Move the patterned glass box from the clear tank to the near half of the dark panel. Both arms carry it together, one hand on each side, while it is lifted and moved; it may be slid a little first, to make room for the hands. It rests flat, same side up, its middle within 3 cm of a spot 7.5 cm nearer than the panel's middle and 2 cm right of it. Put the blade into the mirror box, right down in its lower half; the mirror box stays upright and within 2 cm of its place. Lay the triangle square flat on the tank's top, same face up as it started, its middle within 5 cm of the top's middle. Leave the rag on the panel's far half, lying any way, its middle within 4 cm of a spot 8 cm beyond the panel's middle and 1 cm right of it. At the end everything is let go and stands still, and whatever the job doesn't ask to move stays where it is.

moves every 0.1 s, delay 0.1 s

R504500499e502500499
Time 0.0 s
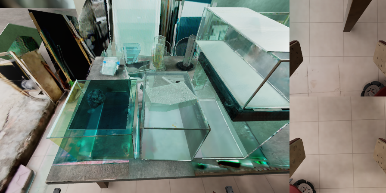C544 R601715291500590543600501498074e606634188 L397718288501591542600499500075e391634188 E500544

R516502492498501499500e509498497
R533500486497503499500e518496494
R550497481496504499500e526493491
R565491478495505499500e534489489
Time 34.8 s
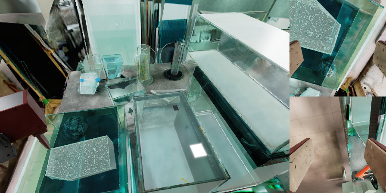C544 R587558258522597505501494600054e635485226 L432586286499600499416499445074e366534279 E500544

B516490479
B516490479
B516490479
B516490479
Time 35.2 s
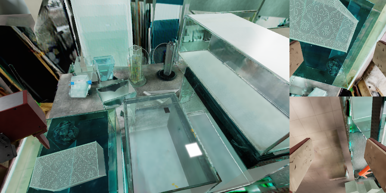C544 R589553257522597505501494600054e637480225 L434581286499600499416499446074e368530280 E500544

B516490480
B516490480
B516490479
B516490479
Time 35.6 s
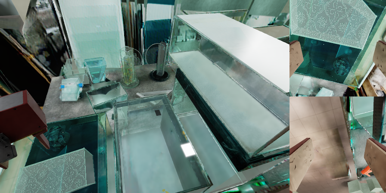C544 R589553261522597505500494600054e638481229 L434581288499600499417499445074e368530281 E500544

B515490479
B515490479
B516490479
B516490480
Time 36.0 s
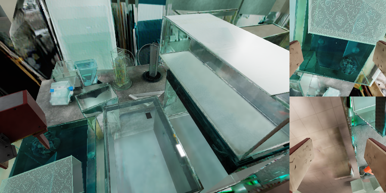C544 R588552260522597505501494600054e636479228 L433580288499600499416499445074e367528281 E500544

B516490480
B516490480
B516490479
B516490479
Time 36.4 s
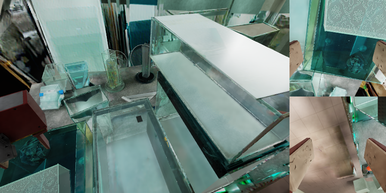C544 R593553257522597505500494600054e642480226 L438581284499600499417499445074e372529277 E500544

B516490479
B516490479
B516490479
B516490479
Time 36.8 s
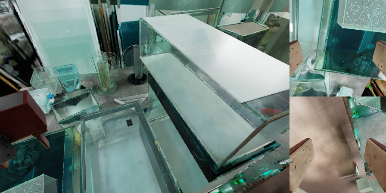C544 R589554258522597505501494600054e638481226 L435582286499600499416499445074e369530279 E500544

B516490479
B516490480
B516490479
B516490479
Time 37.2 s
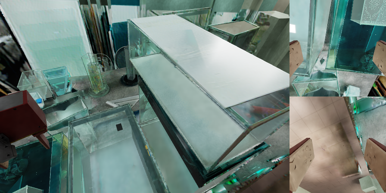C544 R591550254522597505502494600054e639477222 L437578284499600499416499446074e370526277 E500544

B516490479
B516490479
B516491480
B516491480
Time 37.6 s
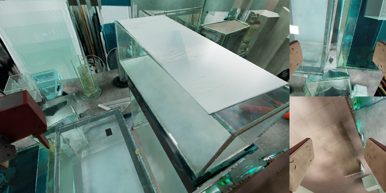C544 R588555252522597505502494600054e636482220 L433583282499600500416499446074e367531275 E500544

B516491479
B516490479
B516490479
B516490479
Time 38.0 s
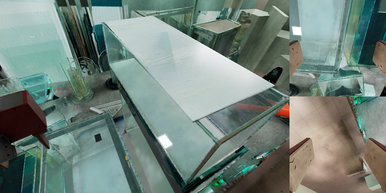C544 R589551256522597505501494600054e637478224 L434579285499600499416499445074e368527278 E500544

B516490479
B516490480
B516491480
B516491480
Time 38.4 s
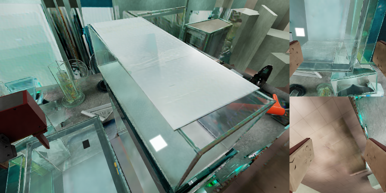C544 R588552259522597505501494600054e637480228 L434581288499600499416499445074e368529281 E500544

B516491479
B516490479
B516490479
B516490479
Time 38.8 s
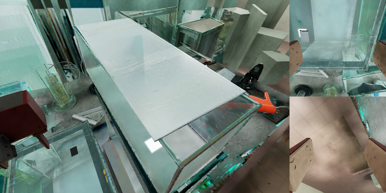C544 R590549255522597505501494600054e639476223 L436577284499600499416499445074e370525277 E500544

B516491479
B516491479
B512493485
B508496491
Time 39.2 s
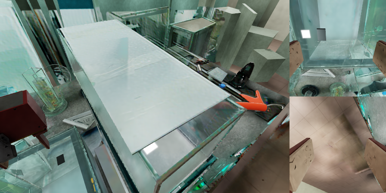C544 R584553256522597505502494600054e632481224 L430581286499600500416499446074e363530279 E500544

B505498495
hold
hold
hold
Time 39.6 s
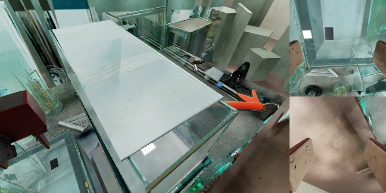C544 R587551254522597506499494600054e637478224 L432579280499600499417499444074e366528272 E503545

hold
E672552
E672552
E630522
E560502
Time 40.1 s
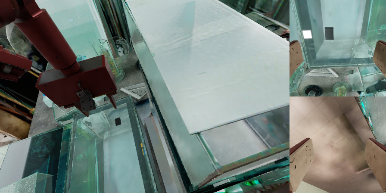C551 R592549224523597497535494594054e627476178 L456577303499600500403499477074e392525319 E525554

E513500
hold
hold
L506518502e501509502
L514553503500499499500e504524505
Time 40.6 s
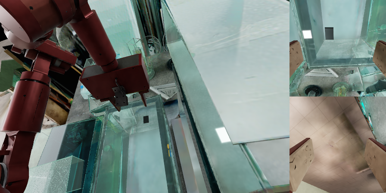C548 R587551207522597493552494585054e612479155 L470582312499600500400499496074e409530340 E534554

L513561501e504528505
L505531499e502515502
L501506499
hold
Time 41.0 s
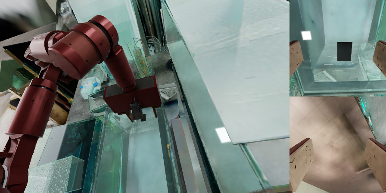C548 R587551207522597493552494585054e612479155 L473598312499600500400499495074e410536341 E534554

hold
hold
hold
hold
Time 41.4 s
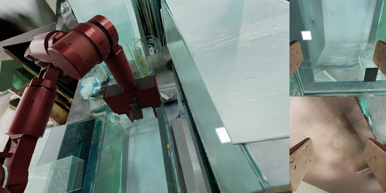C548 R587551207522597493552494585054e612479155 L473598312499600500400499495074e410536341 E534554

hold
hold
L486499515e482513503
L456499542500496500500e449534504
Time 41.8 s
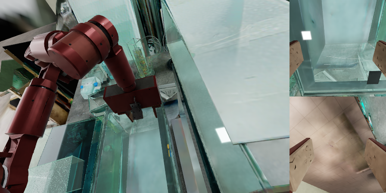C548 R587551207522597493553494585054e612479155 L472597314500600500400500496074e406539341 E534554

L445502545499494500500e441537501
L469503522499496500500e468519498
L493501504
hold
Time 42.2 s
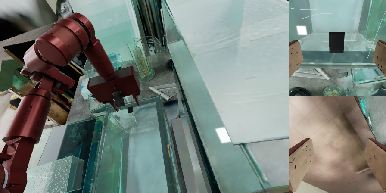C548 R587551207522597493552494585054e612479155 L458597326500600499400500491074e393547342 E534554

hold
hold
L501501500500500500482
L501502500500501500482
L501502500500501500493
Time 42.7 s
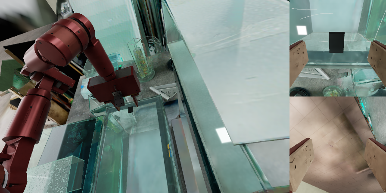C548 R587551207522597493552494585054e612479155 L458597326500600499400500491059e393547342 E534554

L501502500
L501503499500501500500
L500502499e504508501
L500502500500501500482e504509501
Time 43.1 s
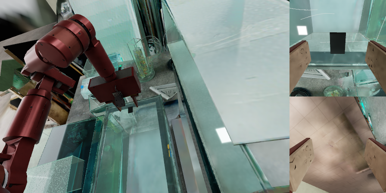C548 R587551207522597493552494585054e612479155 L458598326500600499400500492057e393548342 E534554

L501503500500501500482
L501502500500501500494
L500502499
L500503499
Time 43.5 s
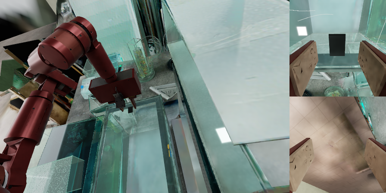C548 R587551207522597493552494585054e612479155 L458599325500600499400499493041e394550342 E534554

L501502500
L501502500
L500502500e504509500
L500502500e504510500
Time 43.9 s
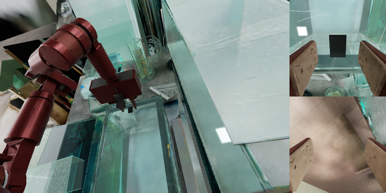C548 R587551207522597493552494585054e612479155 L458600325500600500400500494041e394551342 E534554

L500503499
L501503500
L501503500
L500503500
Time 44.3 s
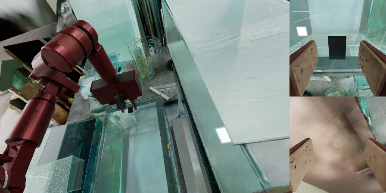C548 R587551207522597493552494585054e612479155 L458601325500600499400500493041e394554342 E534554

L500503500
L500502500
L500502500e504509500
L501503500e505510500
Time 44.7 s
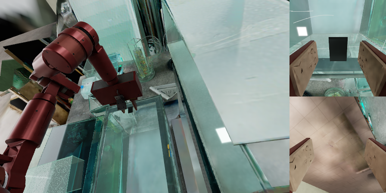C548 R587551207522597493552494585054e612479155 L458602325500600500400500494041e395555342 E534554

L501503500
L500502500
L500500500
L500500500
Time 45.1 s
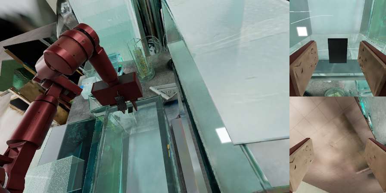C548 R587551207522597493552494585054e612479155 L458602325500600500400500493041e395557342 E534554

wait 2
L500500500500500500460
L500500500500500500460
L500500500500500500483
L500500500500500500483
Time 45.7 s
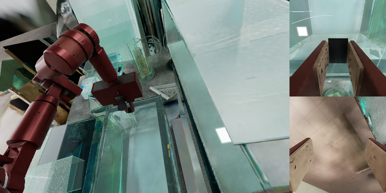C548 R587551207522597493552494585054e612479155 L458602325500600499400500493018e395556342 E534554

L500500500500500500483
L499489501
L498478502500502500490
L494472506500509500490
L490471510500515500490
L488471512500516500490
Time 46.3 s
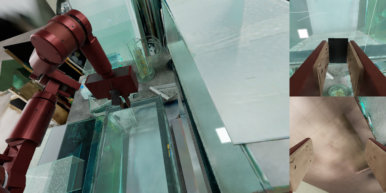C548 R587551207522597493552494585054e612479155 L455593327499600499400499507018e394552342 E534554

L487472512500516500490
L488474511501515500490
L489476511501513500490
L494486506500507500490
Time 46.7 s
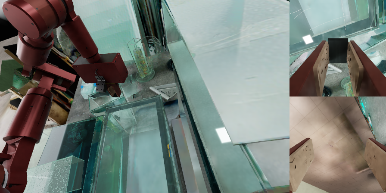C548 R587551207522597493552494585054e612479155 L450582332499600500404499529018e392547342 E534554

L499496501
hold
hold
L495500506500496500490e493497499
L482499521501485501490e476488495
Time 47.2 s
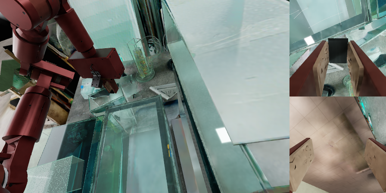C548 R587551207522597493552494585054e612479155 L450580334499600500404499529018e388544341 E534554

L465498536502473502490e458480489
L452498544502466501490e447479482
L446500543500464499490e445484478
L451503534499469497490e453491478
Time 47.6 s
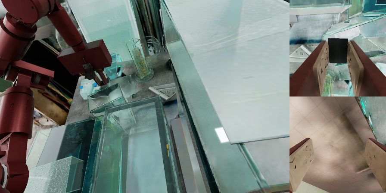C548 R587550208522597493551494586054e613477156 L431579349497600500402497482018e372538335 E534554

L467503520500480497490e470497485
L487501507500492499490e488500494
L498500502
hold
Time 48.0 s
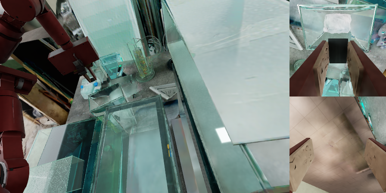C548 R587551207522597493552494585054e612479155 L423581355500600499406500466018e363537332 E534554

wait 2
L500506501
L499512501
L499514502
L499514502
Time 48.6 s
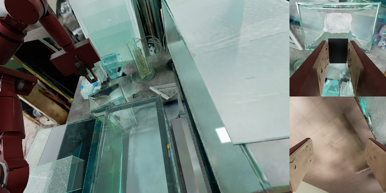C548 R587551207522597493552494585054e612479155 L423585356500600500406500466018e363539332 E534554

L500510501
L500510501
L500512502
L499514502
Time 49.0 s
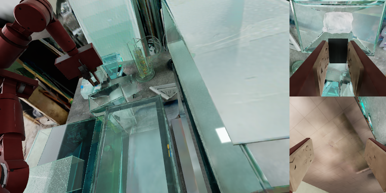C548 R587551207522597493552494585054e612479155 L423589357500600500406500465018e362541331 E534554

L499514502
L499514502
L499515502
L500515502
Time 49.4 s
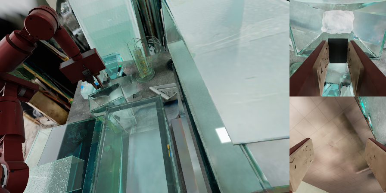C548 R587551207522597493552494585054e612479155 L423595358500600500406500465018e361543331 E534554

L500508501
L500508500
L500512501
L500515501
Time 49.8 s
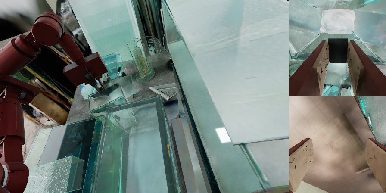C548 R587551207522597493552494585054e612479155 L423600358500600500406500465018e360545331 E534554

L499515500
L499514500
L500514501
L500514501
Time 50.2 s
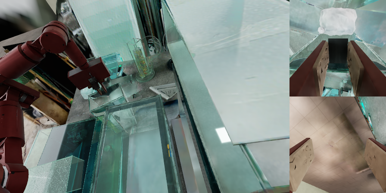C548 R587551207522597493552494585054e612479155 L423606358500600500406500465018e359547330 E534554

L500510500
L500511500
L500513500
L500514500
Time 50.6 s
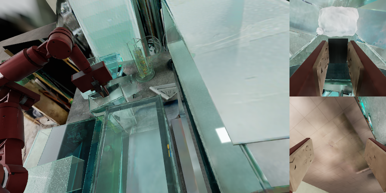C548 R587551207522597493552494585054e612479155 L423611358500600500406500465018e358549330 E534554

L500514500
L500515500
L500515500
L500514500
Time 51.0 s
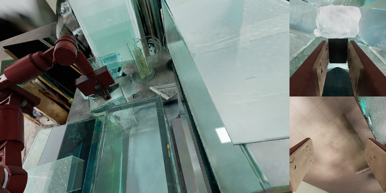C548 R587551207522597493552494585054e612479155 L423617359500600500406500465018e358551330 E534554

L500510500
L500510500
L500513500
L500515500
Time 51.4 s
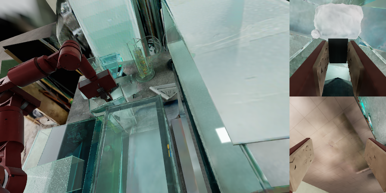C548 R587551207522597493552494585054e612479155 L423622359500600500406500465018e358553329 E534554

L500515500e500510499
L500514500e500510499
L500515499
L500515500
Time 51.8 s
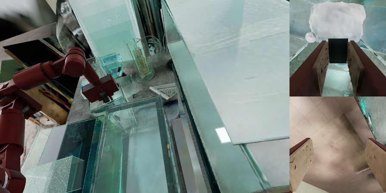C548 R587551207522597493552494585054e612479155 L423628358500600499406500466018e358556329 E534554

L500509500
L500509500
L500512500
L500514500
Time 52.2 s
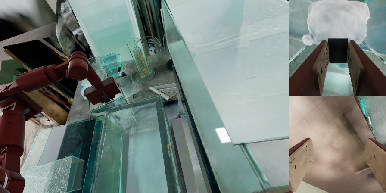C548 R587551207522597493552494585054e612479155 L423633358500600500406500466018e358557329 E534554

L500514500
L500511500
L500509500
L500509500
